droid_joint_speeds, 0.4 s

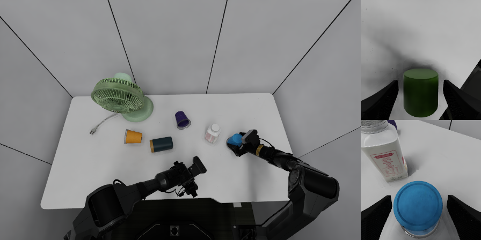R joints -23 119 -52 -88 -45 37, 416 -310 49, 60 52 -60, 64 -77 -3, 85. L joints -59 122 -80 2 43 0, 228 -64 29, 8 -14 -99, -87 -50 0, 70. Camera 79 -19 885, 47 -2 -88, -1 -100 2

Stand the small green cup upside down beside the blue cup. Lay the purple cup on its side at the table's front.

[-0.21, -0.43, 0.32, -0.15, 0.02, 0.22, 0.10, 0.01, -0.17, -0.09, -0.01, 0.22, -0.08, 0.24]
